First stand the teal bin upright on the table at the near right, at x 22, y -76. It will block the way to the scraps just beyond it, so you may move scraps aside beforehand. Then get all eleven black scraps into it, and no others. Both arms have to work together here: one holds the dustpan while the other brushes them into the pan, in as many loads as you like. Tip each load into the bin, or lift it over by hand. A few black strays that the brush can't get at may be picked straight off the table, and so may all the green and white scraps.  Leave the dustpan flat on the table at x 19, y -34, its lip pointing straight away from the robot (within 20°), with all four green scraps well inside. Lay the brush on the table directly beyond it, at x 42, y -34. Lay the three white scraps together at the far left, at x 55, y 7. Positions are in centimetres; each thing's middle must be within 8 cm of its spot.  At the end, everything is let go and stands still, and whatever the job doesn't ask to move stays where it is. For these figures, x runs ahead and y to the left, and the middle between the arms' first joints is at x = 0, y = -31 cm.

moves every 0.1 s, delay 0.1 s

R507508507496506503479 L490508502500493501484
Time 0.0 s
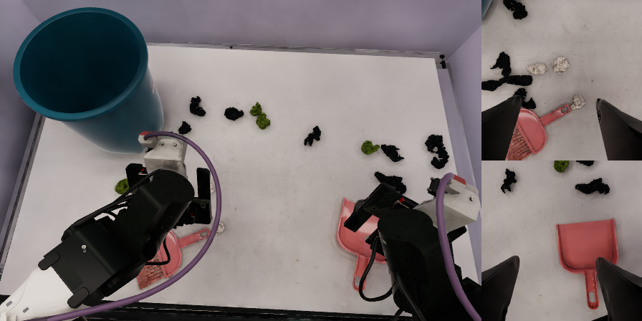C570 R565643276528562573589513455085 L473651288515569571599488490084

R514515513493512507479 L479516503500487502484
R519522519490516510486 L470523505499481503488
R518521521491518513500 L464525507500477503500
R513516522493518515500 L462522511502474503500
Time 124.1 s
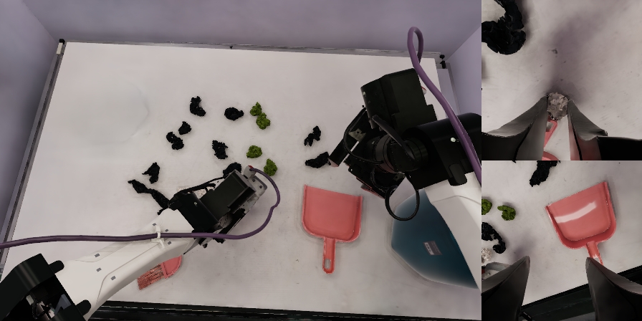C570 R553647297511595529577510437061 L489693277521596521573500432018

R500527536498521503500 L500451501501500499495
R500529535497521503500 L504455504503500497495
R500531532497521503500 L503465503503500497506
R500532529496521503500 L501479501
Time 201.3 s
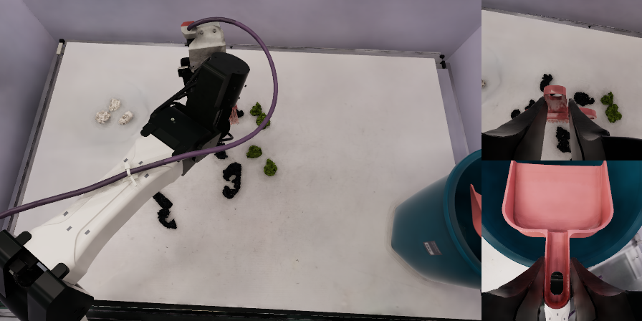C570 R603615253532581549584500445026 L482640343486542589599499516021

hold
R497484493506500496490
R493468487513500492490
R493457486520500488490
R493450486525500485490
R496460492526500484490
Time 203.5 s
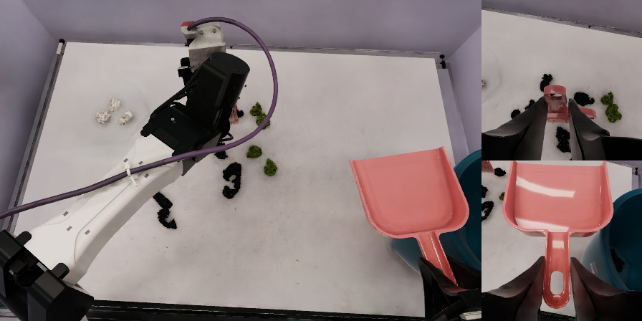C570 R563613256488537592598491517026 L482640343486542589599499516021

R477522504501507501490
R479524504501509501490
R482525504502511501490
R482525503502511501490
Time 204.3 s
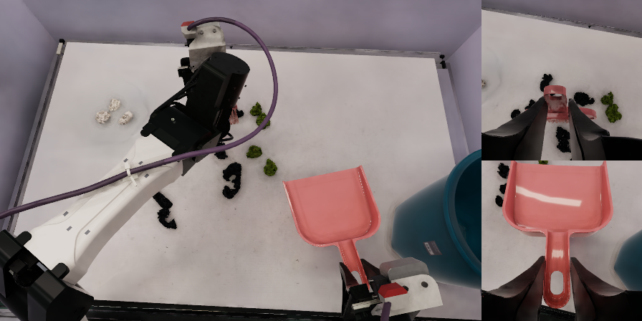C570 R542633254486544589598492519026 L482640343486542589599499516021

R475521503504507503490
R474521503504506503490
R475521503504506503490
R474521503504505503490
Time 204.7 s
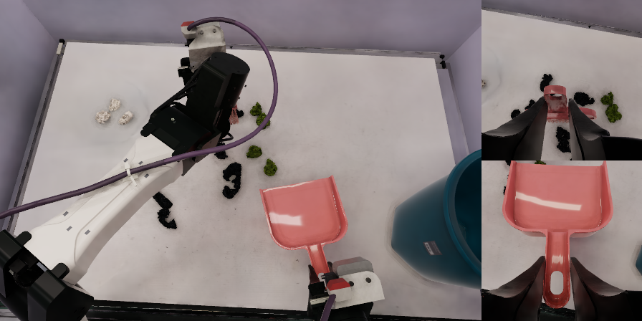C570 R531643253487547587598493518026 L482640343486542589599499516021

R474519504505505504490
R473520504505504503490
R472521504505504503490
R471520503505504503490
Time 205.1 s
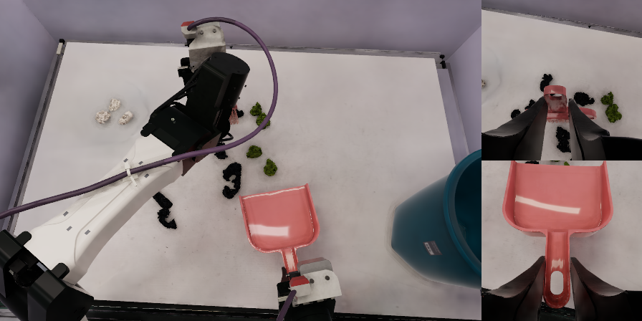C570 R521653253486549586598496518026 L482640343486542589599499516021

R471521503504504503490
R471521503504504502490
R472521503504503502490
R471521502504503502490
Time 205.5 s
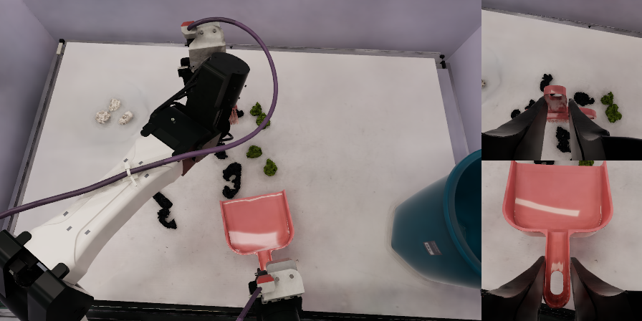C570 R511663252486550585598497517026 L482640343486542589599499516021

R471519502504502503490
R479510503504502503490
R481507504503502503490
R484505504502502503490
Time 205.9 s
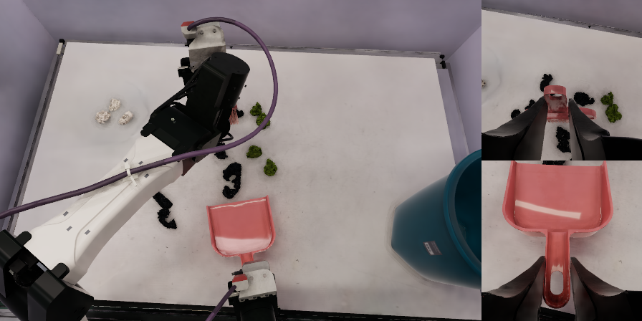C570 R504671252486551585598498518026 L482640343486542589599499516021

R485507503
R488505503
R490502504501502501490
R491500504500502501490
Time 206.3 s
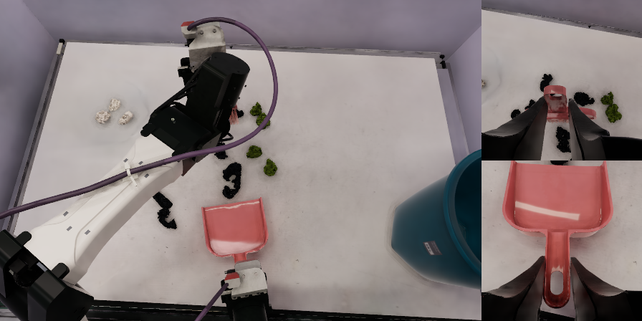C570 R501676252486552585599499517026 L482640343486542589599499516021

R493500504
R494501505500501500490
R495500506
R496501506500502500490
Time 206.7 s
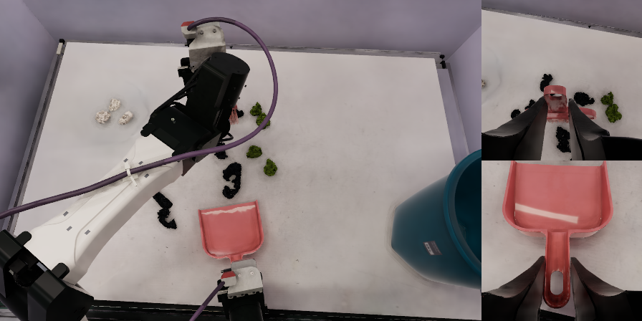C570 R499678251484554583598501518026 L482640343486542589599499516021

R498503507
R500501507501502497490
R501498508502502498490
R502495508502502498490
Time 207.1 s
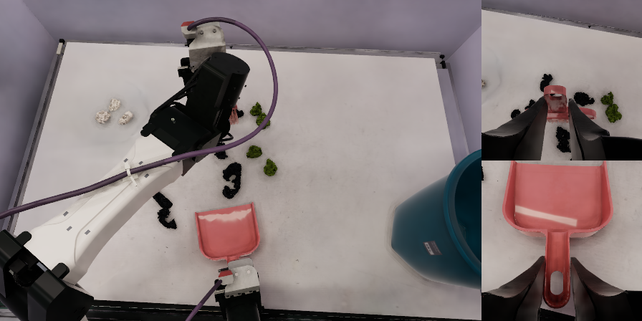C570 R498680251484555582598502519026 L482640343486542589599499516021

R502494508503502498490
R503494508503502498490
R503494508503502498490
R503494508503502498490
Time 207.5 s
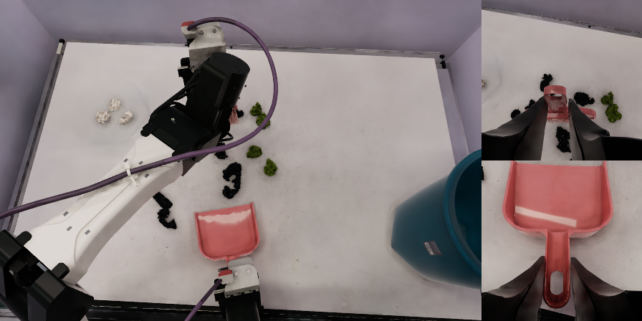C570 R498680251484555582598502518026 L482640343486542589599499516021

R502494506503502498490
R502495504503501498490
R503497503502501497490
R505499503502501497490
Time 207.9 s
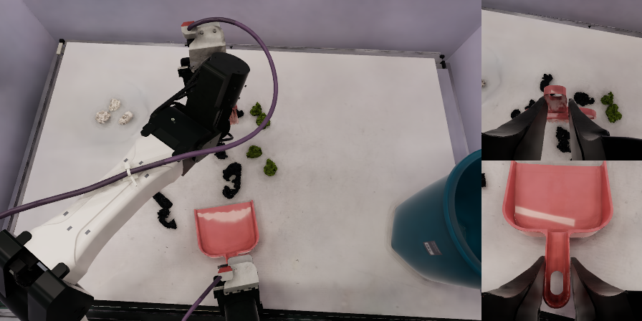C570 R497679252484555582598503517026 L482640343486542589599499516021

R504500502502501497490
R502499502
hold
hold
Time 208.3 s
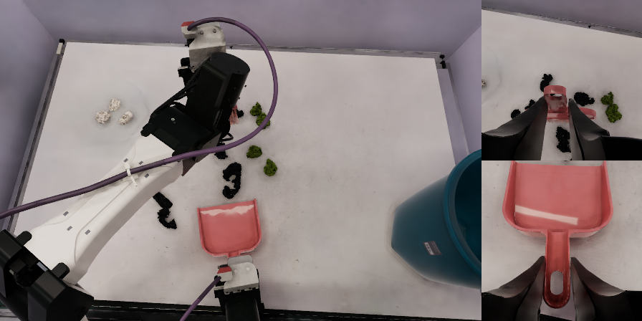C570 R498679253487554583599499516026 L482640343486542589599499516021

hold
hold
hold
R500503499 L500513500501500501490
R499506499 L501527500503500501490
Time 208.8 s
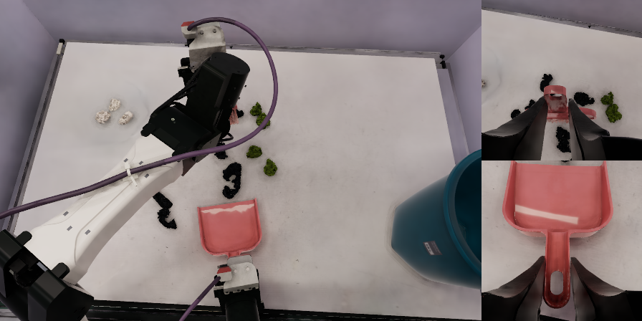C570 R498679253487554583599499516026 L483640343486542590599499516021

R500508500 L501534499
R499510500 L502528500504500500490
R499511500 L504509499506500498490
R500512499 L505501497506500498490
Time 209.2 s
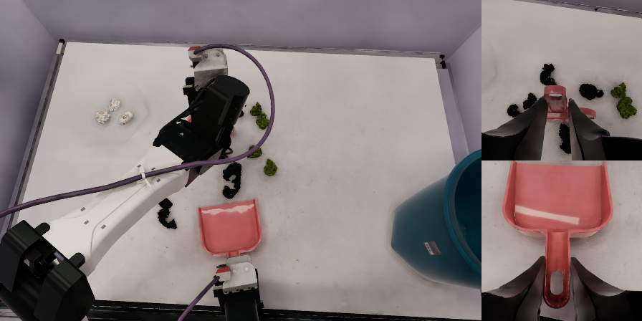C570 R498680253487554583599499516026 L482654341485543589599502516021

R501510499 L505496489505500498490
R503509499 L506493481503500499490
R504508499 L506494473
R505508499 L507495469
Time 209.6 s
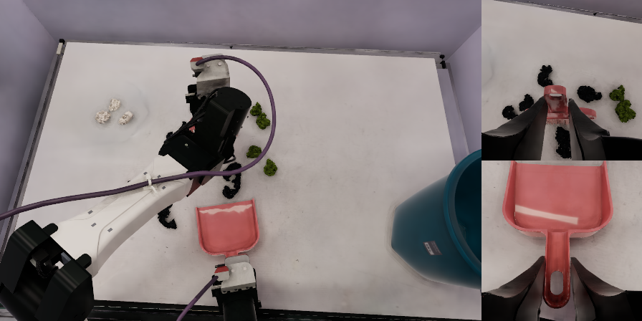C570 R497681253486554583599500516026 L483654339484538591599501517021

R505508499 L506495468
R505508499 L504496468
R504507499 L503496467
R502505499 L501496467
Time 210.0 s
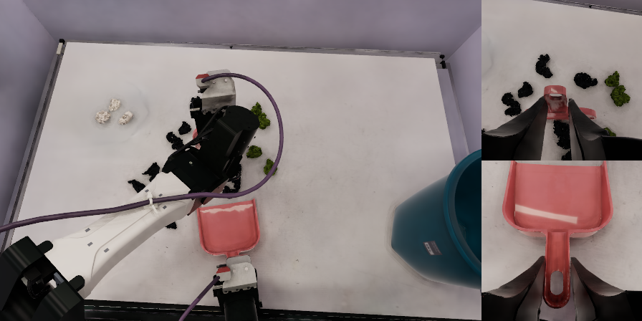C570 R498682253486553584599500516026 L486654331485538591599501516021

R502504498 L501496467
R501504498 L500496467497499499490
R501503498 L499496467497499499490
R501503498 L499497467496499499490
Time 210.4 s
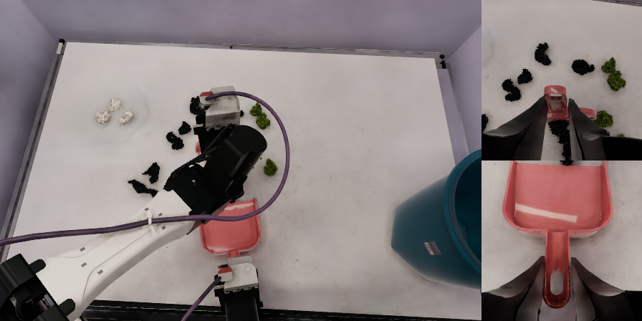C570 R498682253487552584599500516026 L488654323486538591599500515021

R501503498 L498497466496499498490
R501503498 L498497466495498498490
R501503498 L497497466495498498490
R501503498 L498498467494498499490
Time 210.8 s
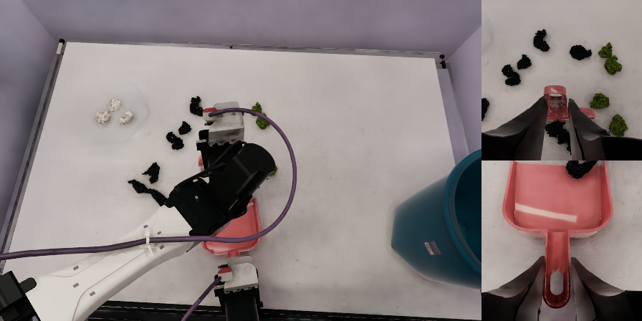C570 R498682253487552584599500516026 L490654315487541590599500514021

R501503498 L497498467494498499490
R501503498 L496498467494498499490
R501503498 L497499467493498499490
R501503498 L497499467492498499490
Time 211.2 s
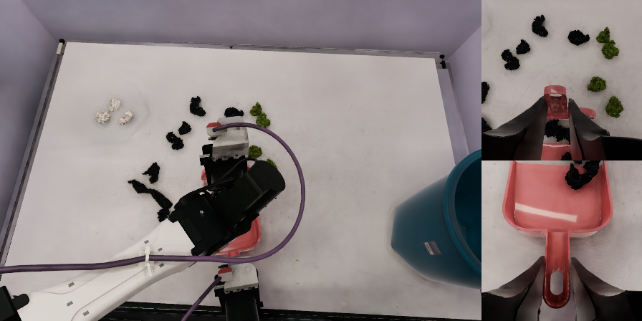C570 R498682253487552584599500516026 L492655307488544589599500514021

R501502498 L496498468491498499490
R500502498 L496498469490498498490
R501502498 L496498469489498498490
R501502499 L497496468488499498490
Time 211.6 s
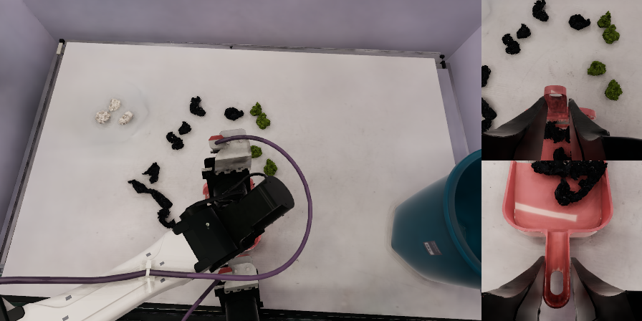C570 R498682253487552584599500516026 L493655300487548587599500515021

R501502499 L496496474490499498490
L495496480492500499490
L493485494497501500490
L493473505500502501490
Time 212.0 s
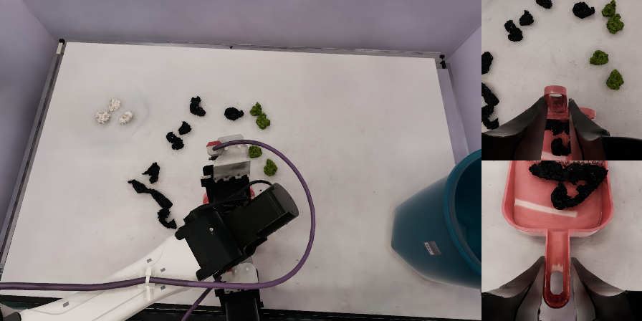C570 R498683253486553584599500516026 L492655297485552584598500518021

R500489499501500500490 L491463515503502501490
R500477499502500501490 L488455522505501501490
R500468500505500502490 L486451527507500500490
R498458502508500504490 L485448531508500499490
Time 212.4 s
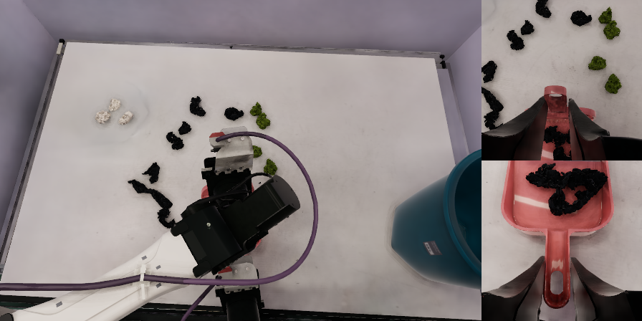C570 R500683253488554583599497516026 L492649301486549586599502515021

R493453505513499507490 L488457522507500499490
R486449507518498511490 L492467513505500498490
R484450512526497513490 L494476504503501498490
R485451516531498515490 L495478502502500498490
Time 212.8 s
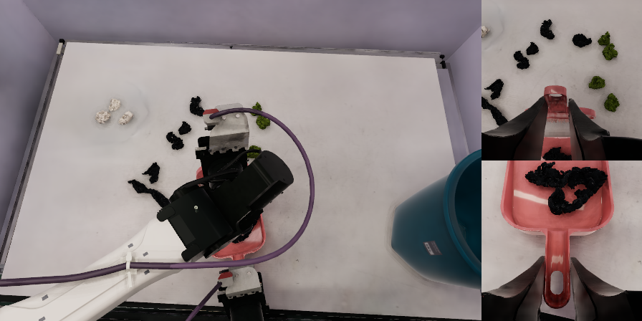C570 R500678252484550585598495521026 L491644306485546587599503515021

R488457515527500515490 L495479501503500497490
R485454516527501517490 L496479501503500497490
R483449515527502520490 L495482501502500497490
R485451514526502519490 L495485501
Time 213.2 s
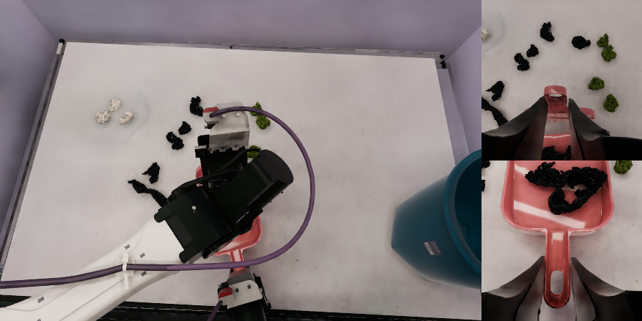C570 R499677254477533591596491528026 L490640307486545588599501515021

R486451512526503520490 L496491501
R486452512525503520490 L498499499
R490455510524503520490 L500505498
R493457508519504519490 L500506498
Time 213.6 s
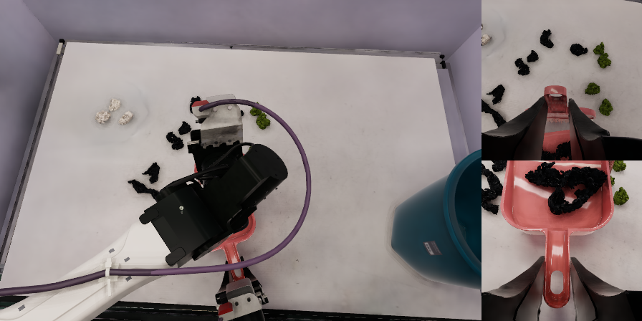C570 R496674257471515594594489531026 L489637307487544589599498515021

R496458506514505519490 L501505499
R499460504510505518490 L501505499
R501463503506506517490 L501504500
R502469501503505515490 L501504500
